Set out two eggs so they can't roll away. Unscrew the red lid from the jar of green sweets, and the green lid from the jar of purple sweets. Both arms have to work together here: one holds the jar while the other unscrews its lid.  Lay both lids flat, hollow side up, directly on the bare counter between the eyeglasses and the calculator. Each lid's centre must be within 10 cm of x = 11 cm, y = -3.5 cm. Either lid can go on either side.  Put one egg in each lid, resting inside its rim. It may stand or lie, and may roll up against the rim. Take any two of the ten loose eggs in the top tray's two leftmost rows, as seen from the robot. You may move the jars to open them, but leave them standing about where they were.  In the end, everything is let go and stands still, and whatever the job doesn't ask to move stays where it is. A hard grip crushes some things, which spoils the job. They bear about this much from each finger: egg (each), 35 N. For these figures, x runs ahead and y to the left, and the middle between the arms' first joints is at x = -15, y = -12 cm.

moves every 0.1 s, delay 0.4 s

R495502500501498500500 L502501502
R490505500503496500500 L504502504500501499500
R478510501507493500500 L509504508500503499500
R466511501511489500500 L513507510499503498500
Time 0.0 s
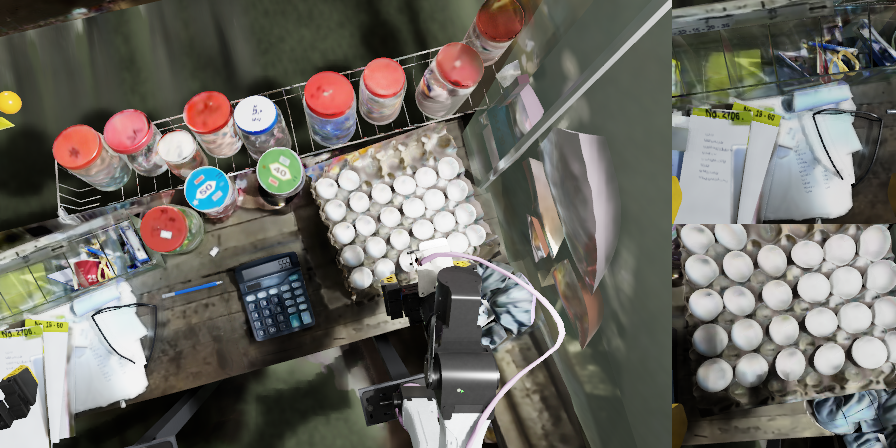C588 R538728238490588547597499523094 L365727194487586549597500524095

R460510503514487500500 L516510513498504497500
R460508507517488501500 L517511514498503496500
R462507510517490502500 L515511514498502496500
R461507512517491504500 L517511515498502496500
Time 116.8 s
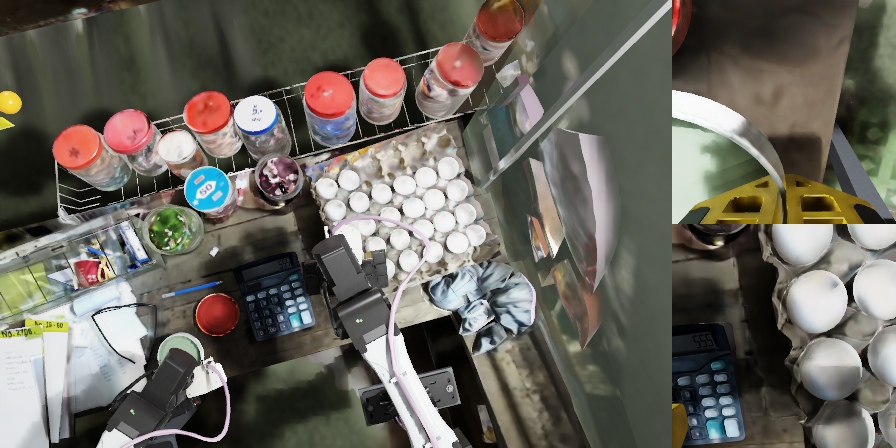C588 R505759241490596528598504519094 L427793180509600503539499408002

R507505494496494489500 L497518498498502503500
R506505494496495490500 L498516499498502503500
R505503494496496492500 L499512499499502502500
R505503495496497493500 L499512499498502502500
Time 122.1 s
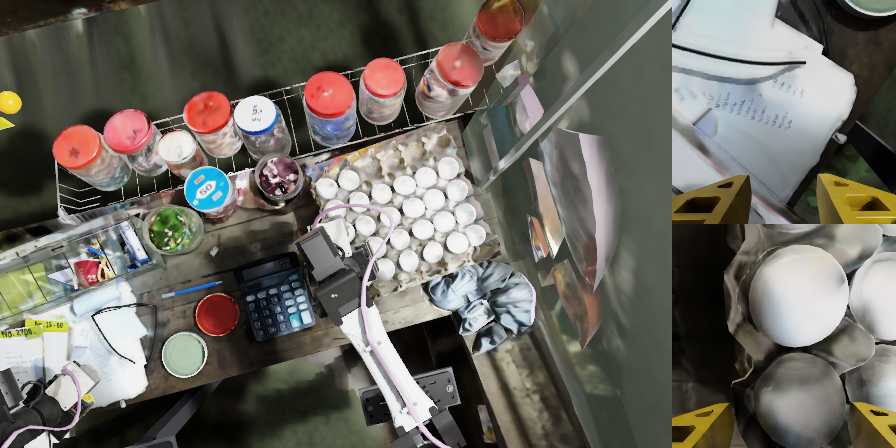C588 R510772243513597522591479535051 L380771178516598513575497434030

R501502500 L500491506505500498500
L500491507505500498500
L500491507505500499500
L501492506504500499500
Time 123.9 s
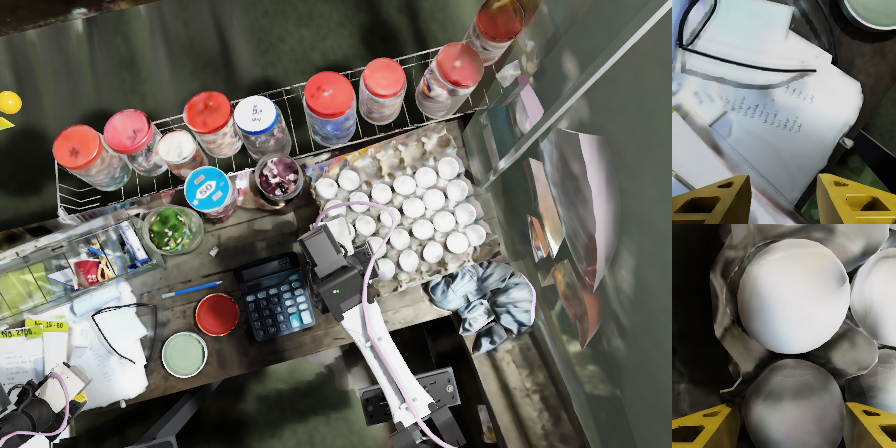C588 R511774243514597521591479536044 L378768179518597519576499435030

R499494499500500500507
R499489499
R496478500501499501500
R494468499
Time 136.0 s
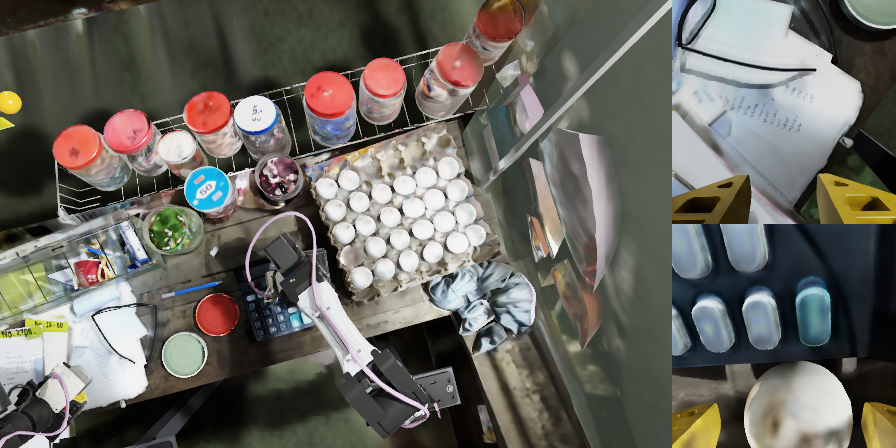C588 R493803232509600501482501598062 L378768179518597519576499435030

R500500500500500500493
R500500500500500500493
R500500500500500500493
R500500500500500500493
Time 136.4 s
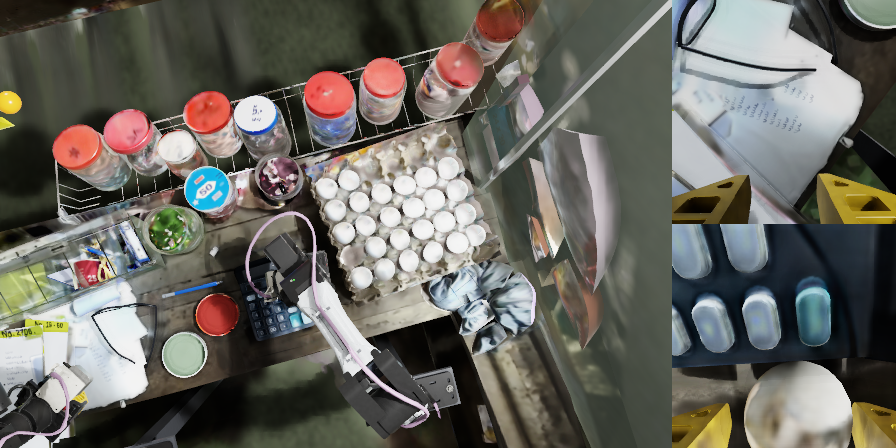C588 R493803232509600501482501598052 L378768179518597519576499435030

R501500500500500499493
R501500500500500500495
R500500500500500500495
R500495500500500499506
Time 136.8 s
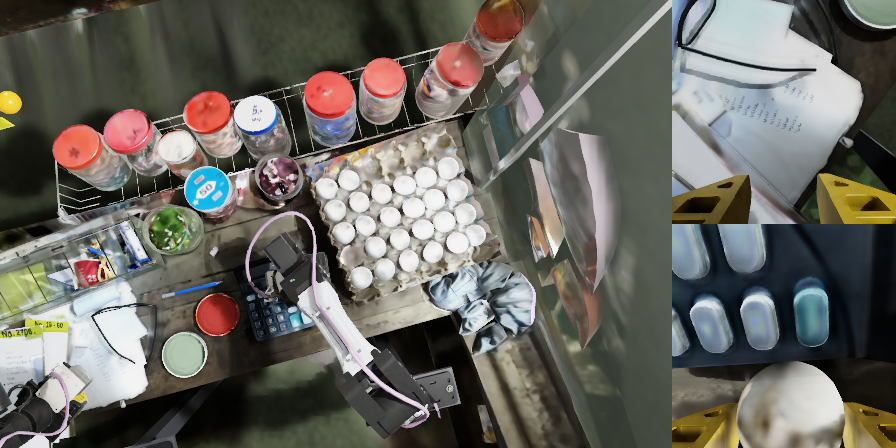C588 R493803232509600501482501598045 L378768179518597519576499435030

R500491500
R500480500
R498469500
R492456502502501501500
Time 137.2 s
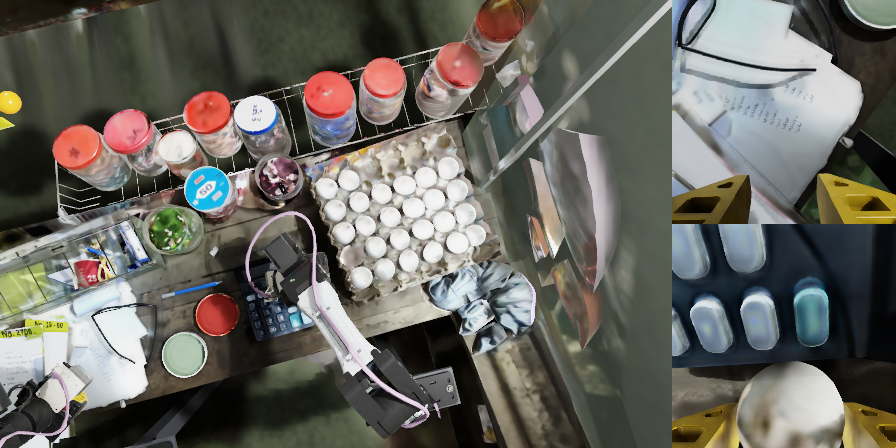C588 R493803232508600501482501598044 L378768179518597519576499435030

R488448500503502502500
R479449495504507503500
R469455487505511503500
R473467485504511503500
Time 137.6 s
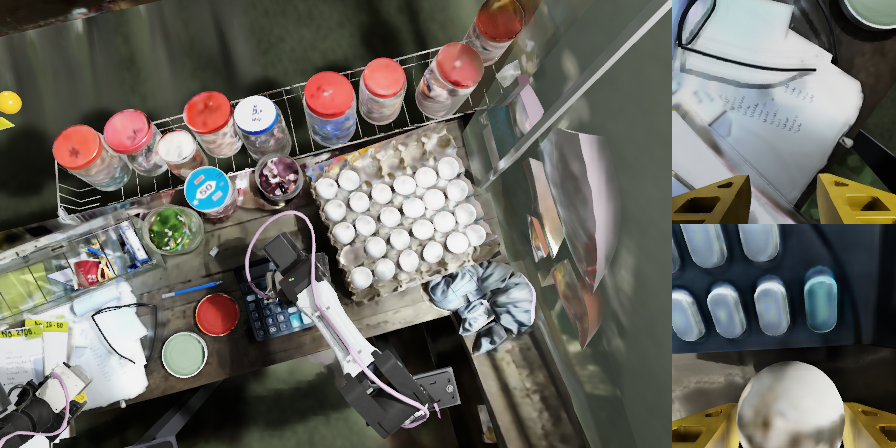C588 R493800231510599499482503598044 L378768179518597519576499435030

R470477483504515504500
R467482484505519505500
R463483487506519506500
R457486485507520507500
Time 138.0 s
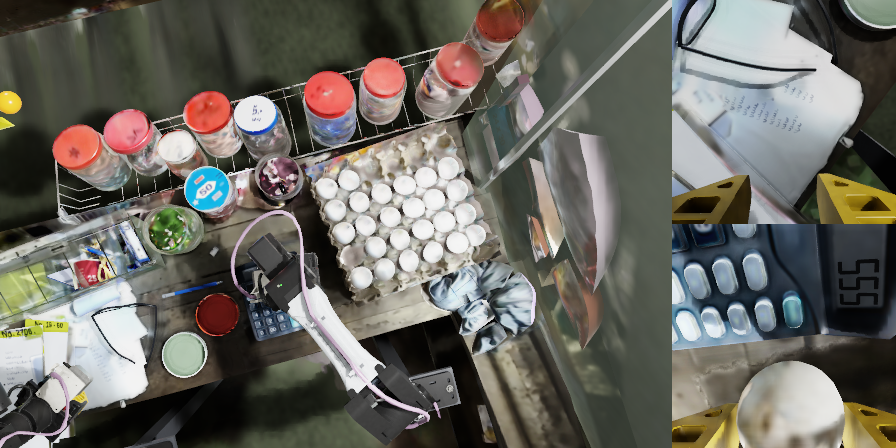C588 R487789231508600502486500599044 L378768179518597519576499435030

R457491485506523507500
R461496487505522507500
R458497488505523508500
R455496489505524509500
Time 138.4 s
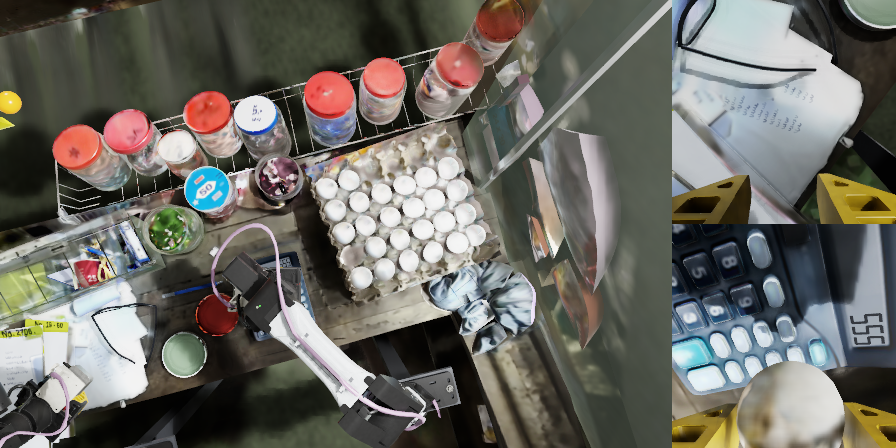C588 R477786225506600504500496600044 L378768179518597519576499435030

R457495491505522509500
R455495490505522510500
R455496488505524510500
R460495491505521509500
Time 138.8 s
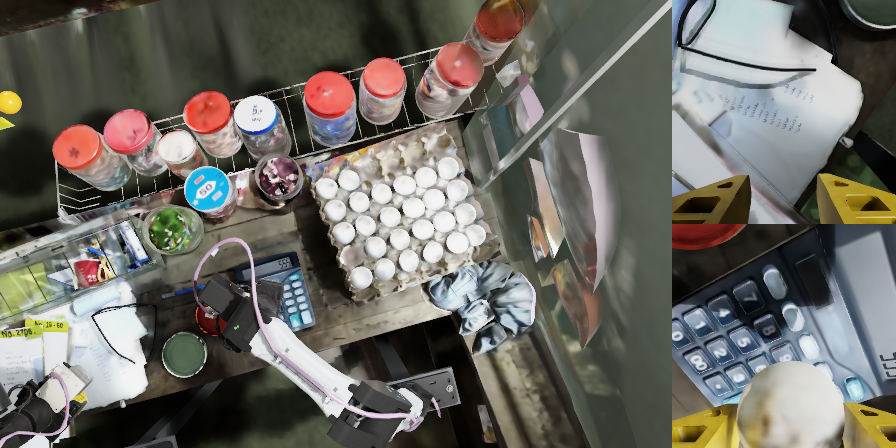C588 R467787218503600505518495598044 L378768179518597519576499435030

R459499491504523510500
R458503493503526511500
R466501497504521510500
R469507499504519510500
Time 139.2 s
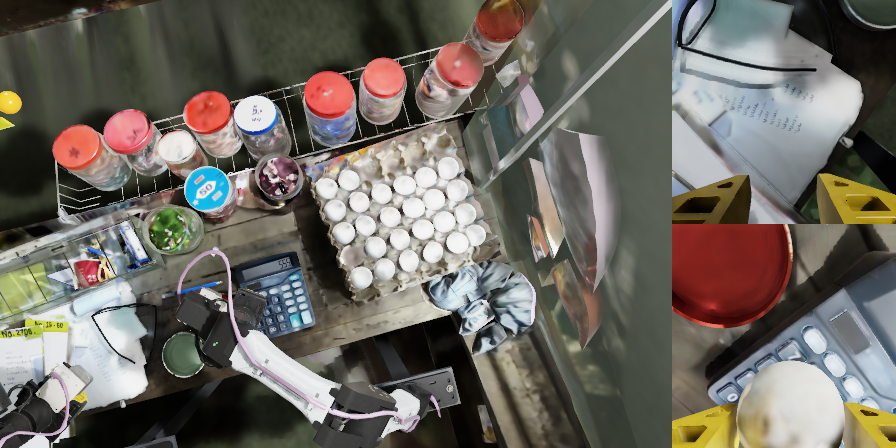C588 R456788213499600506537495593044 L378768179518597519576499435030

R472508501504518509500
R474511502504516509500
R479514501503512506500
R484512501503509506500
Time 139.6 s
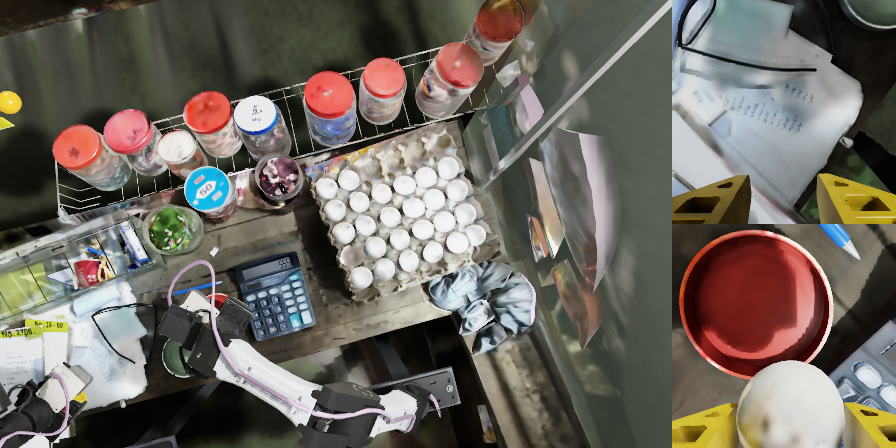C588 R447791209494600507556497583044 L378768179518597519576499435030

R487510502504506505500
R489509501504505504500
R488507501504504504500
R489505501504503503500
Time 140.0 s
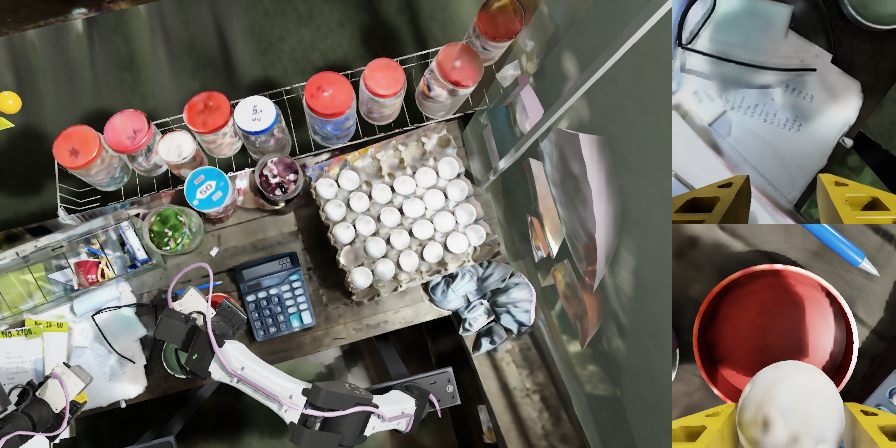C588 R443796209491599508565500576044 L378768179518597519576499435030

R490505501504502503500
R491506502504501503500
R492507502504501502500
R492504502504501502500
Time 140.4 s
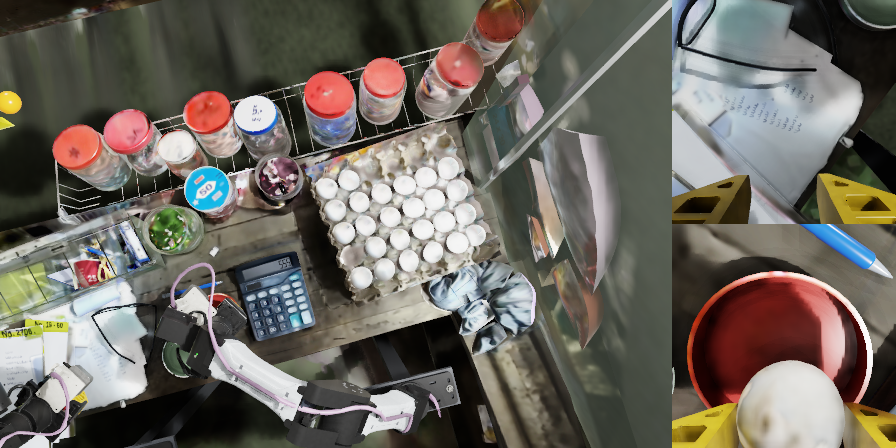C588 R442799208490599508568501573044 L378768179518597519576499435030

R492501502504501502500
R492499501504501502500
R493498501504501502500
R493499501504501502500
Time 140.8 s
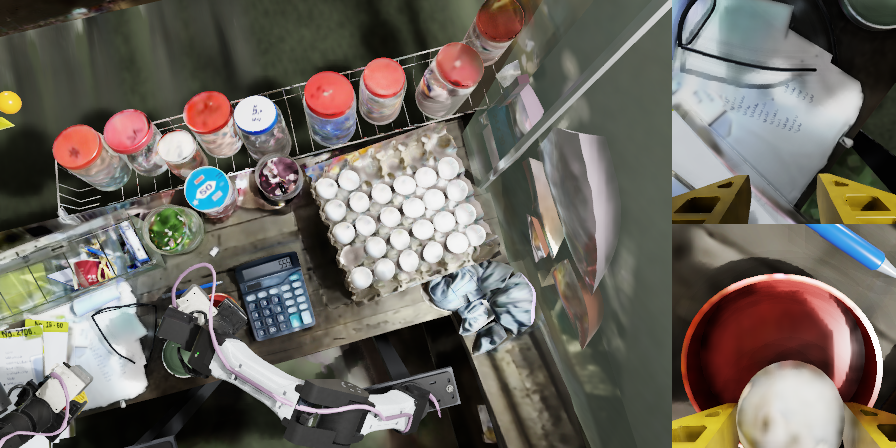C588 R442801208490599509569501573044 L378768179518597519576499435030

R493498501504501502500
R494498501503501502500
R496499501
R498499502
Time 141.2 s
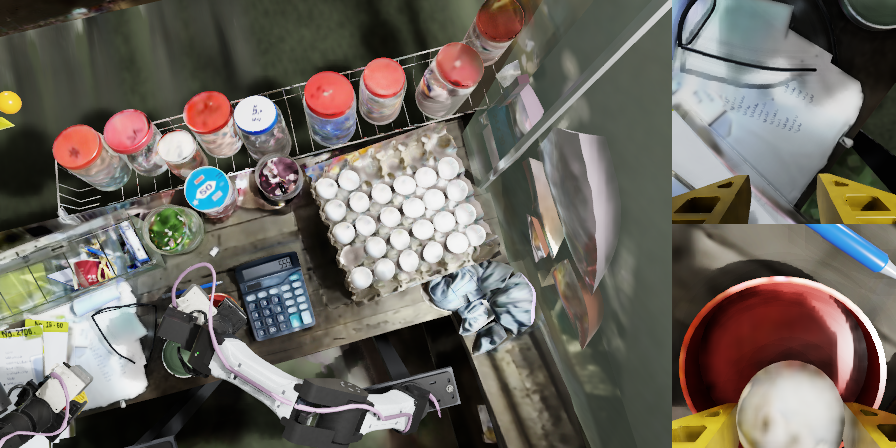C588 R441802209489599509569501573044 L378768179518597519576499435030

hold
hold
hold
hold
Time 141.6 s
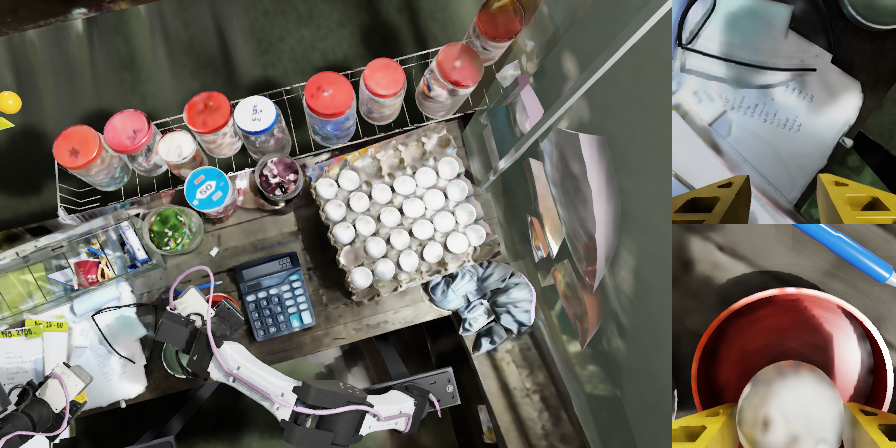C588 R440802209488599512569500572044 L378768179518597519576499435030

R500499500500499500520
R500499500500500500520
R500491500500500500512
R500484500
R506470502
